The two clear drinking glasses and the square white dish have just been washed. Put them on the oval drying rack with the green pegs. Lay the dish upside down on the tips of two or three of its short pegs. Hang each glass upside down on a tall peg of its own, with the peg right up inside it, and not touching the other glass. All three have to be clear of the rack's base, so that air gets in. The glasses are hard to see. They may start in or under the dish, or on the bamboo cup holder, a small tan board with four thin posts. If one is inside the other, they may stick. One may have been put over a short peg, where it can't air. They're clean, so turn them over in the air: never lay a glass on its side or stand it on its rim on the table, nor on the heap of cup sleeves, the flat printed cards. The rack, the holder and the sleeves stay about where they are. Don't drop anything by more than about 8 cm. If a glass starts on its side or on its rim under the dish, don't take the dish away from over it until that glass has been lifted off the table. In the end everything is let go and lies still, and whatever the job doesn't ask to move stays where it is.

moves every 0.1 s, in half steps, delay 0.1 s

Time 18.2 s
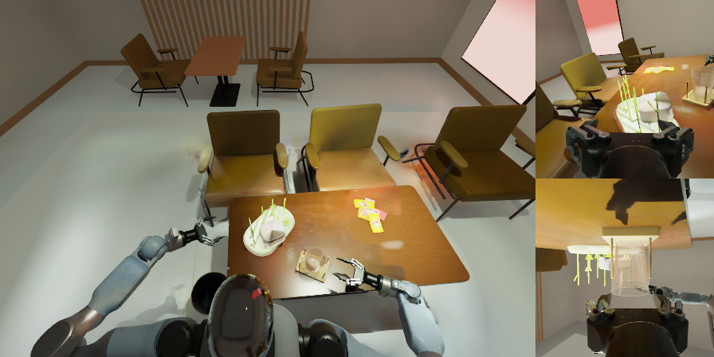C550 R571762336409505541459500409073e616717227 L447741378580536548544520412104e345704262

L690498477502538480500e525466666
L680502466500534481500e540468659
L672506452496532480500e555474653
L662508442494530481500e566480642
L648512438490526482500e577486630
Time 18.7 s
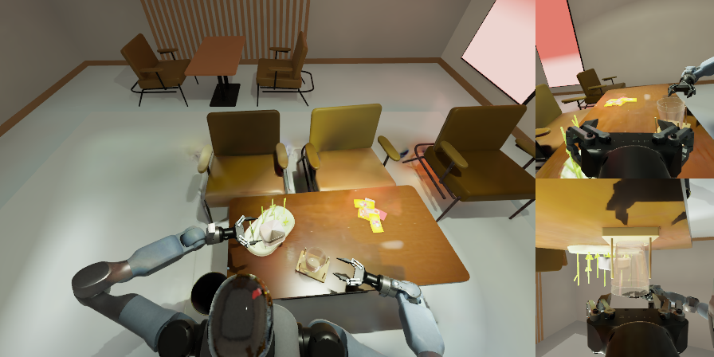C550 R571762336409505541459500409073e616717227 L498739368597517518515514402104e356696304

L634512435488522483500e581490617
L619514433489520485500e584494601
L603514434490516489500e581496585
L586514440491514490500e576498570
L570510445491512490500e568500558
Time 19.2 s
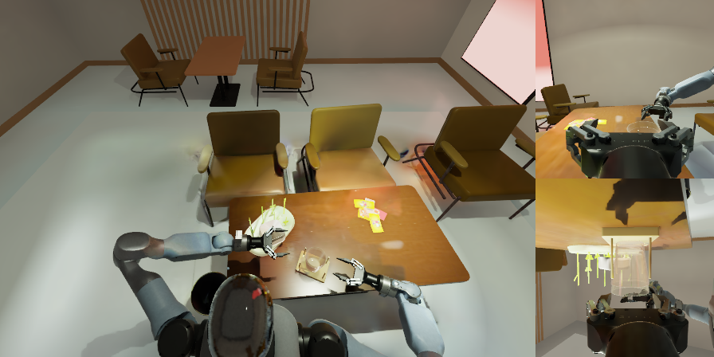C550 R571762336409505541459500409073e616717227 L527740352600504501500505400104e375694329

L555512457491508492500e557502544
L538510468492506496500e542502530
L522508482e525500517
L509502495e510500505
hold
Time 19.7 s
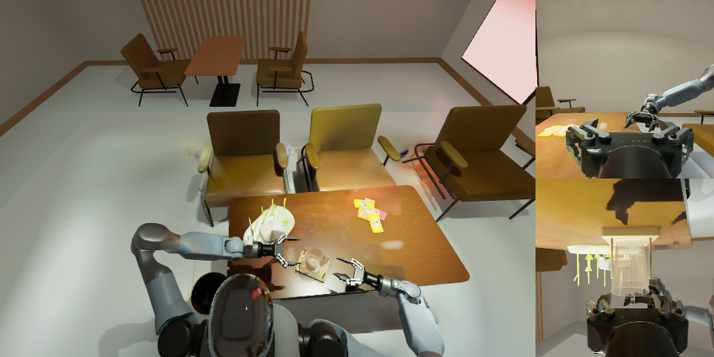C550 R571762336409505541459500409073e616717227 L536742345600501496496500400104e385694337

hold
hold
hold
R492502503500500500530 L506510500
R484504508500500500530 L513520500
R476506510502500499522 L516526499e506544506
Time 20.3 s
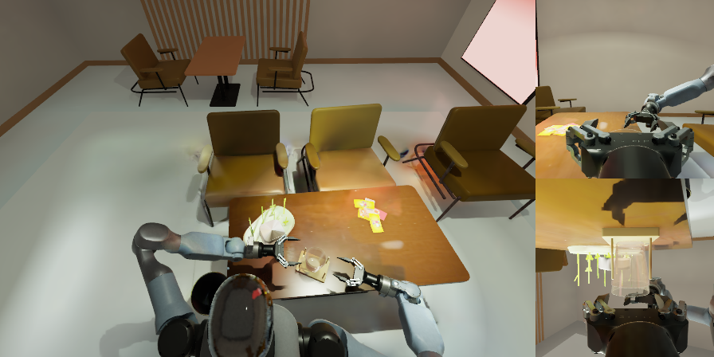C550 R570762337409505542458499409097e616717228 L537743345600501496496500400104e386695337

R473506509502500499506 L515528501e501550504
R473506509 L514526504
R473504509 L516526503
R473504509e499516503 L517524501
R481504506e495520497 L511516501e503534501
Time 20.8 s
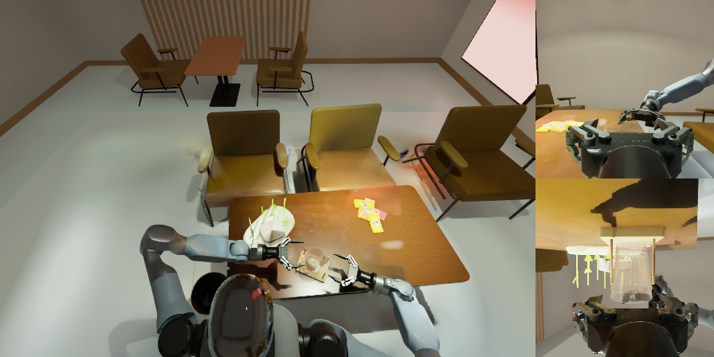C550 R564764339409506542458500409103e617717229 L541750345600501496496499400104e388703339

R484502508 L511518501e502536499
R480504509 L513520502
R475506508 L516526503
R473506509 L517526501
R473506509e497516503 L515526501
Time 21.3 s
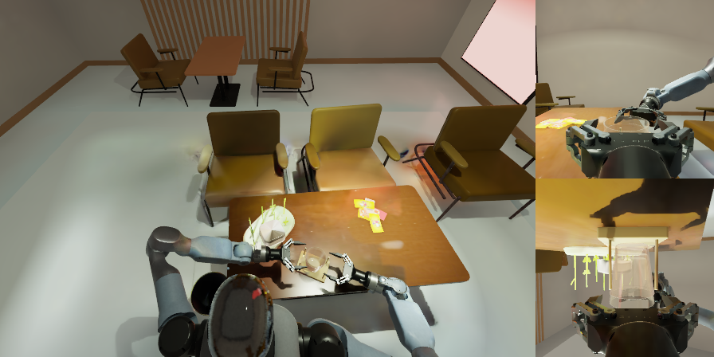C550 R560765342410505542458500409103e617720230 L545755345600501496496500400104e391709341

R473504509e496522501 L516526499
R476502510 L515528501
R483502506 L511520501
R480504504 L515510501
R478504509 L523504499
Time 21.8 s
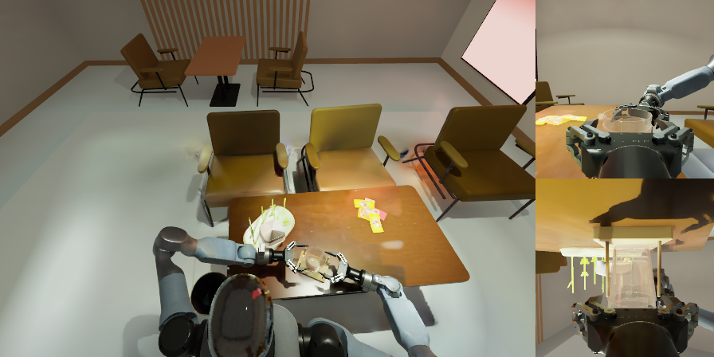C550 R555767344410505542458500409103e617722231 L548760346600501496496500400104e396713343

R473506509e495524504 L530502496
R473506509e492530501 L531500498
R474502511 L530500501
R474502511 L530500501
R475506508 L530502501
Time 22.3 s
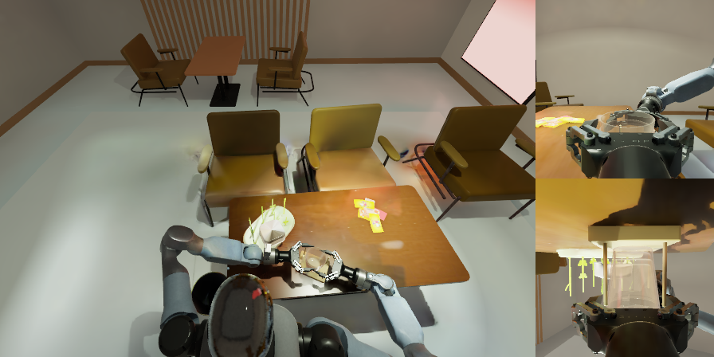C550 R550768346409505542458500409103e616725232 L555760345600501496496500400104e401714345

R485502505500498500460e494518502 L519500500500500500460
R492500503500498500460e492518496 L505500503500500500460
R498498501502500499460 L499502503500500500460
R498498501502500499460 L500502500500500500460
R498498501500500500460 L500502500500500500460
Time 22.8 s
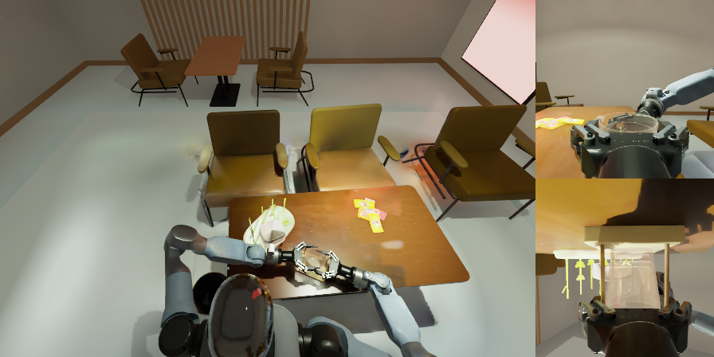C550 R547769347409506541459499409091e616727233 L558759345600500496496500400096e404715346

R498498501500500500460
L500494500
L500486500
L500480500
Re493516492 L500472500
R500474500e493508485 L502424499
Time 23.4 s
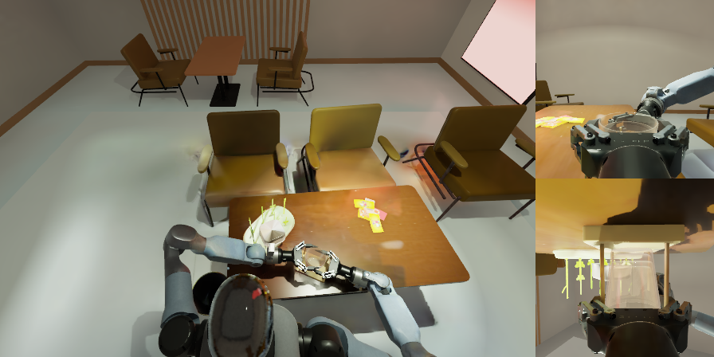C550 R547768347409506541459499409091e616727232 L558759345600502496496499400096e403712345

R502450499 L502378499
R503438501 L504348499502502493490
R497434499 L500362494
R499434498 L500364494e480420490
R499434498 L501362496e481420487
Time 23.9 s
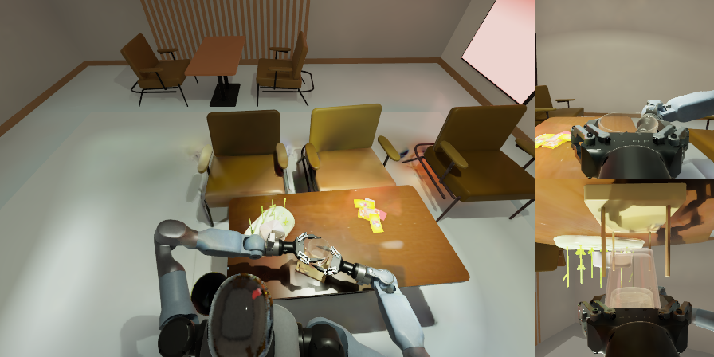C550 R547756347409506541459500409091e615727229 L558733346600501496496498400096e399700344

R499434498 L501364496
R497434497 L499362496
R499458498 L498412494
R499484498e501492496 L499462496
L499498498
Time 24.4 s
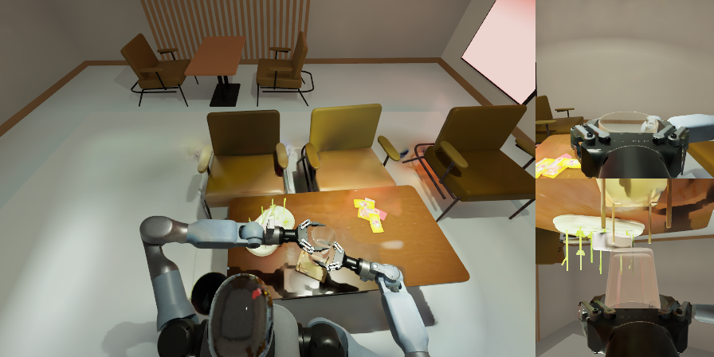C550 R547743347409506541459500409091e614726226 L558707345600500496496499400096e395686341

hold
R500496500
R500496500 L499496498
hold
hold
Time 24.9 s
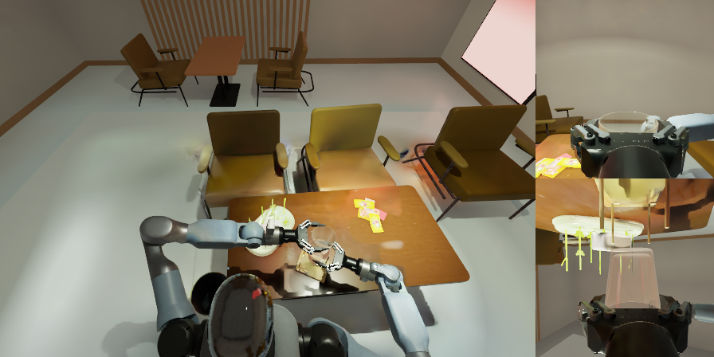C550 R547743347409506541459500409091e614725227 L558707345600500496496499400096e393685340

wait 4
R488474540499512496490 L461472492501494497490
R478448579497524492490 L421446484501488497490
R464430590499526490490 L403432475501486496490
R461430587498524488490 L405434468501488496490
R461432587498524488490 L405438468501488496490
R462430588498524488490 L405434473501486496490
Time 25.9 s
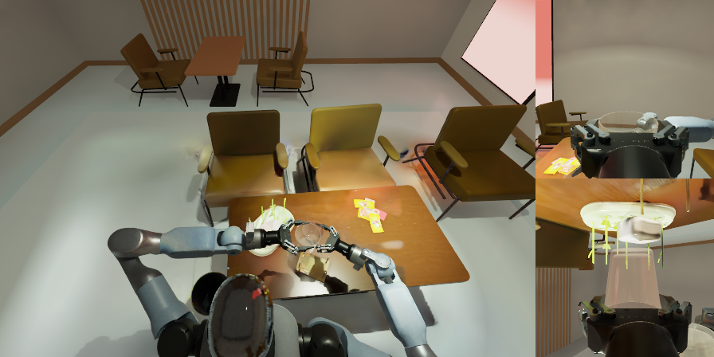C550 R542729370423515562437500422091e617722233 L536691341600497508508499400096e374681326

R474458549473518515490 L444462478547490503490
R485484511451514544490 L483486487592494510490
R500504500440514554490 L499504498601496513490
R500502500442514553490 L501504502603496512490
R503502501441514551490 L501502504603494512490
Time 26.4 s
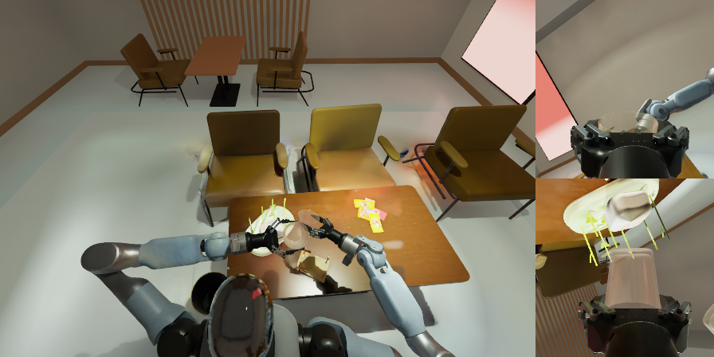C550 R538723376427517566436448443091e620718240 L528686338599496511511566426096e365678315

R503504501439514552490 L502502506603492512490
R503502501442514553490 L502502506603494512490
R503502503442514553490 L501502502603494512490
R503506503441514551490e504476501 L500500506603494512490
R503504501441514551490e504476501 L499500504603494512490
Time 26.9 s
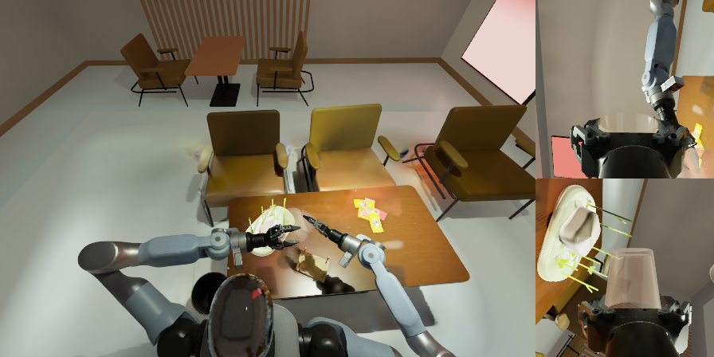C550 R538724376427517566467407487091e620717240 L529686338599496511504600503096e366673313

R504506501439514552490 L500500506605494512490
R503504501440514554490 L500498506604494510490
R503502503442514553490 L502498506602494510490
R503504503441514551490 L499498504603494512490
R503504503441514551490 L499500504605494512490
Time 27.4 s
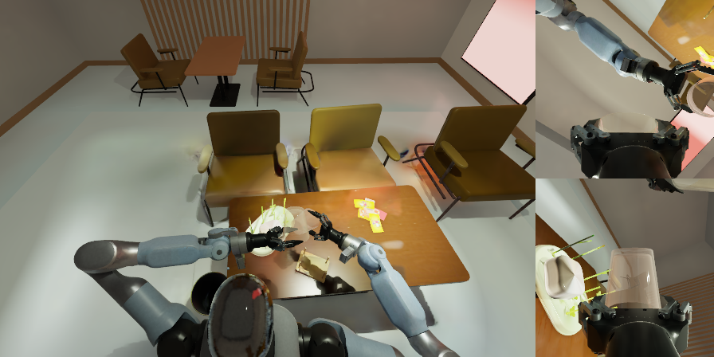C550 R538724376427517566517411542091e621714240 L529687338599496511493554584096e368666312

R503502501442514553490 L499498504605494512490
R503502501466508530490 L501500504559496506490e516464491
R501502502491502505490 L501498502515500501490
hold
hold
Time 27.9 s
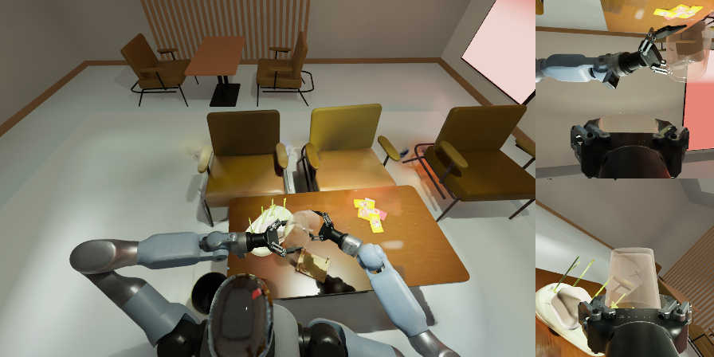C550 R538725376427517566543436564091e621713240 L529687338599496512488501599096e371658309

hold
hold
hold
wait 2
R502498506499500503490e502494506
R502494527496504508490e508474525
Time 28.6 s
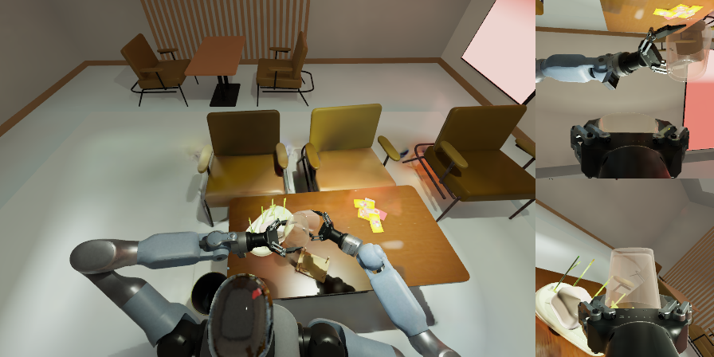C550 R538725376427517566543436564091e622711243 L529687338599495512488500599096e371658309

R502490558490508516490e513452553
R495492586486512521490e516438585
R484502611481516525490e512440612
R467518623475516532490e502456634
R452540628472518537490e489478647
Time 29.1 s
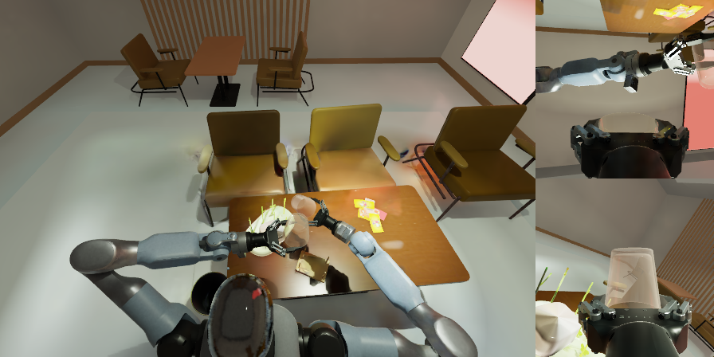C550 R535722396431512571559453566091e623702260 L529687338599495512488500599096e371658309

R445560626468520538490e477504647
R437578609466520537490e469528635
R441584589469518533490e466542612
R451578562475514525490e468544582
R472554537484510516490e478532547
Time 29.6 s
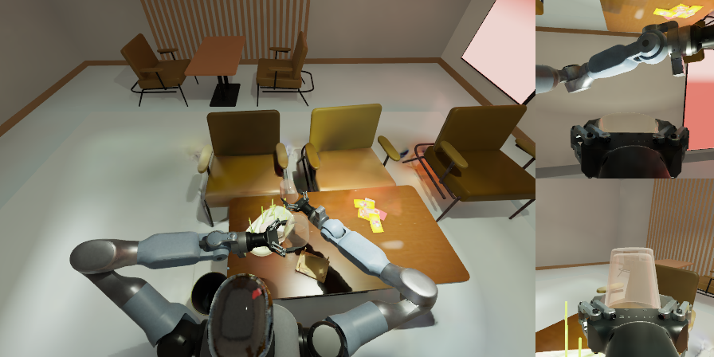C550 R519737422439511579579493561091e618703292 L529687338599495512488500599096e371658309

R492522515494506506490e491514518
R502504506
R503498503
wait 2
L496506508499498498490e494508502
L483520531497490499490e483532506
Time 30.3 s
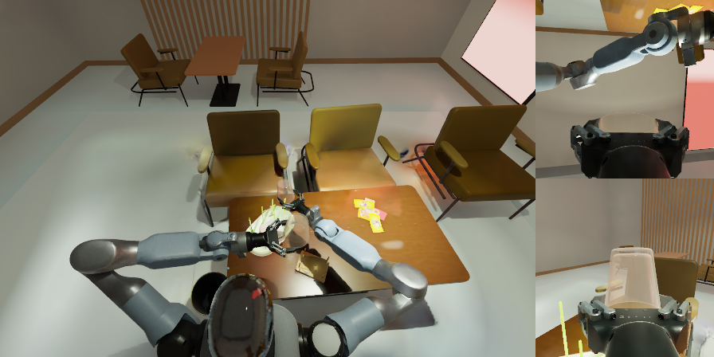C550 R517742426442512580581500559091e615707297 L529687338599495512488500599096e371660309

L462544563495482497490e465566507
L442566586495474497490e451594504
L424596603492466501490e446610495
L406616611490458501490e442618477
L390634606491456505490e444616459
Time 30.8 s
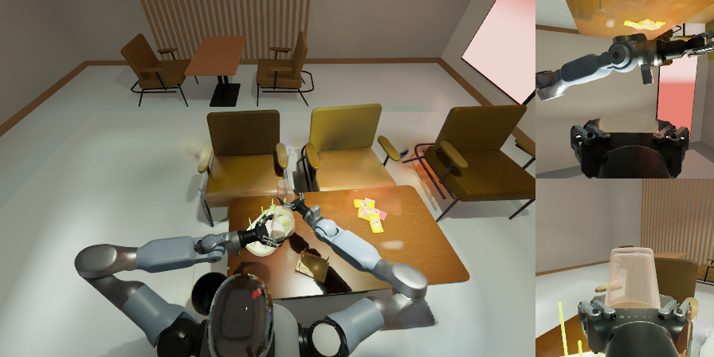C550 R517742426442512580581500559091e615707297 L515702358594495533467502594096e362677308

L378646591490456509490e448604444
L376644572492456513490e458584436
L386630550492462515490e467562437
L410602528494472513490e476542447
L443562512496484508490e486524465
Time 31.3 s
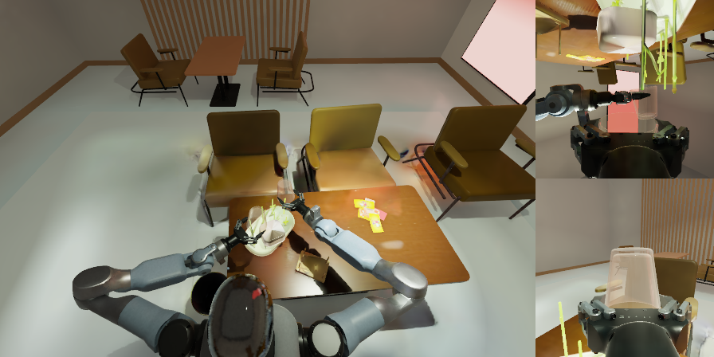C550 R517742426442512580581500559091e615707297 L487735378576506564435501576096e351698296

L477526501499494503490e495510485
L496504499
hold
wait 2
R502512499 L499512498
R503522497 L499524498
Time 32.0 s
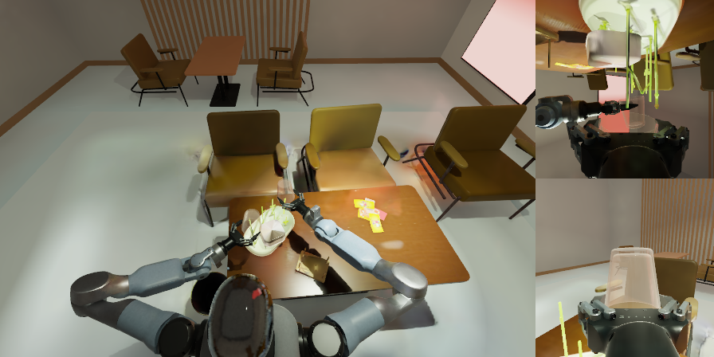C550 R517742426442512581581500559091e615707297 L482740379573508568432500573096e350701293

R505532496 L497534499
R504536494e497488509 L497534499499500498490
R505534496e496484512 L497534499
R503532497 L499536498
R506530498 L497534499499500498490
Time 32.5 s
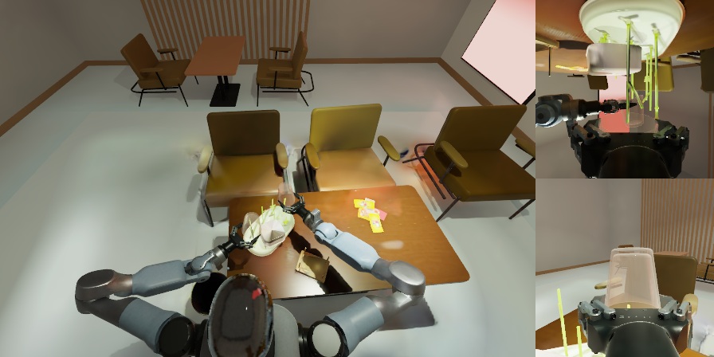C550 R518749425442512581581500558091e615706299 L481748378573507568432500573096e350703295

R503534495 L499532498
R503524495 L498524501
R501524496e496486512 L499522498
R503526495e494484515 L499526498
R503536495 L499536496
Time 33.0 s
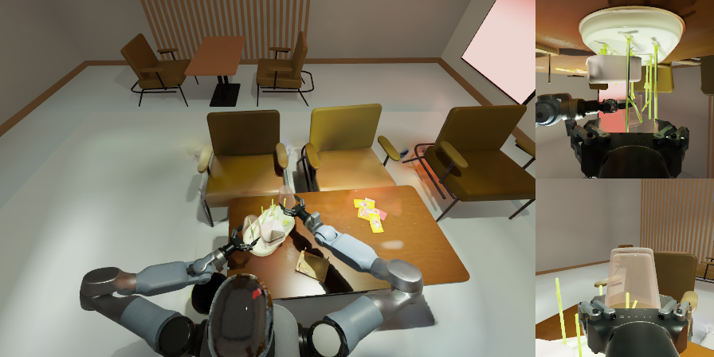C550 R519754425442512580581500559091e614706300 L481753378573506568432501573096e351705298

R505532496 L497534499
R502534493 L497534499
R504536492 L497534499
R502536493e492496515 L499534496
R503534495e490494516 L499534496e511502522
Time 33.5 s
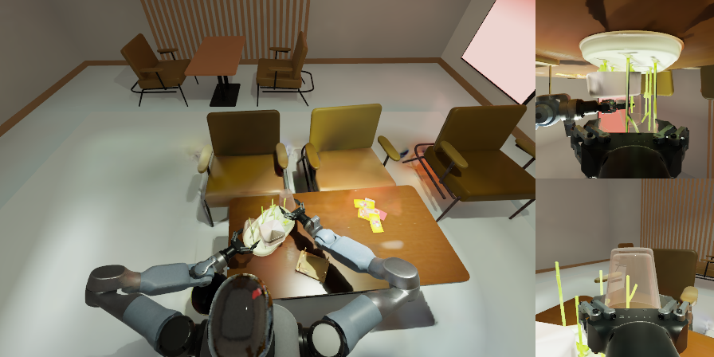C550 R520762423442512581581500558091e613707302 L480762378573506568432501573096e353707301

R501522496 L499524498e509498520
R501522497 L499522498
R496528495 L500522500
R494534494 L501528497
R497520497500500500514 L501518497500500500514
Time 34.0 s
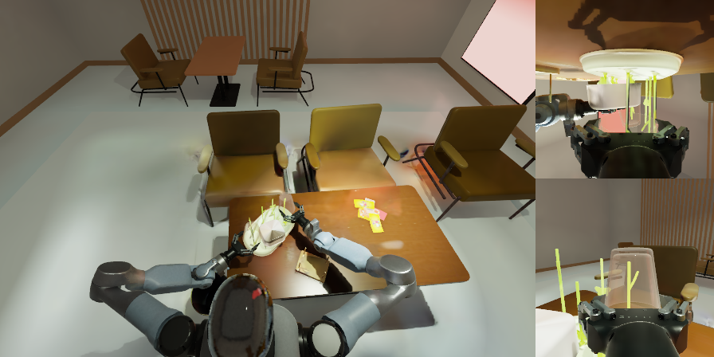C550 R519768423442512581581500558091e611707305 L480767377573506568432501573096e355708305

R499508498500500500514 L501508497500500500509
R501504497500500500512e497492505 L502502499500500500508
R501506497499498498505e499492504
R501508496
R501506497 L499504498
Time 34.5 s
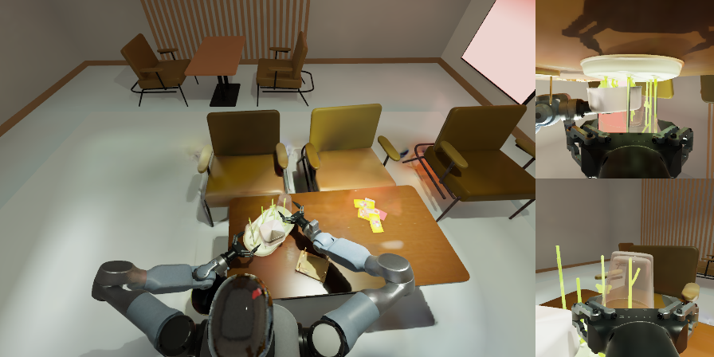C550 R519768423442511580581500559103e611707305 L481768377573506568432501573103e355709305

R501504497
R517464475 L479464482
R533424453 L458426461
R539398445 L449398454
R527398441 L452396451
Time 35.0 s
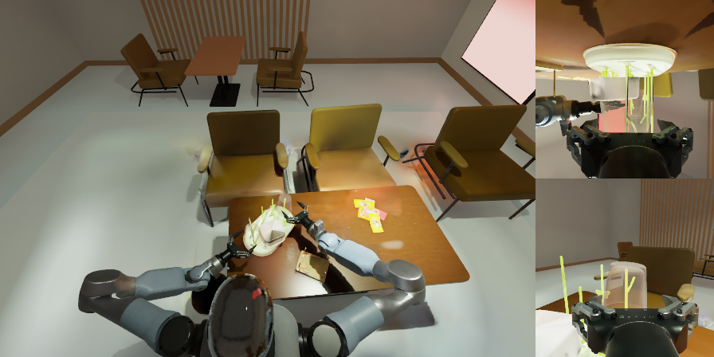C550 R525757416442513581581500558103e616703296 L474758371573507568432501573103e350705292

R511436463 L474432471
R498472486 L493470492
R492498494 L503496497
R495500497
R495500497
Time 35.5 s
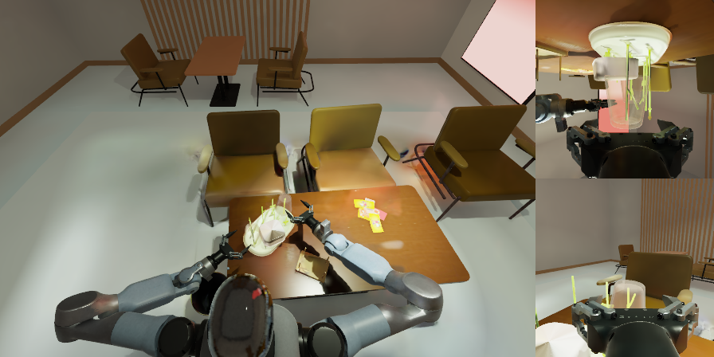C550 R527750412442512580581500559103e620700286 L470749368573506568432501573103e345702276

hold
hold
hold
hold
hold
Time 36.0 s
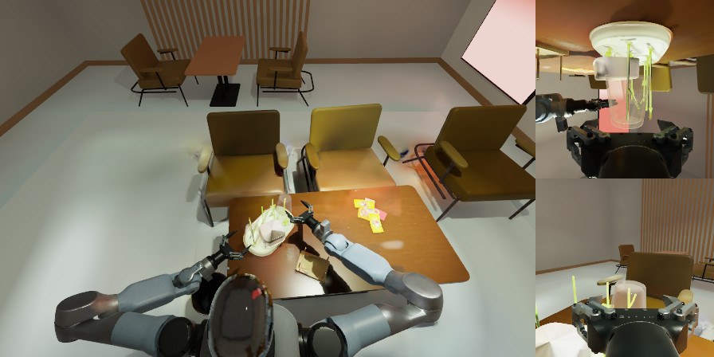C550 R527749412442512580581500559103e620700286 L470749368573506568432501573103e345702276

hold
hold
hold
hold
hold
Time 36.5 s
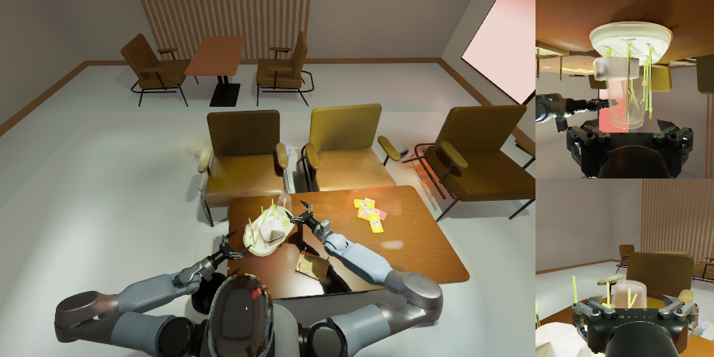C550 R527749412442512580581500559103e620700286 L470749368573506568432501573103e345702276

done
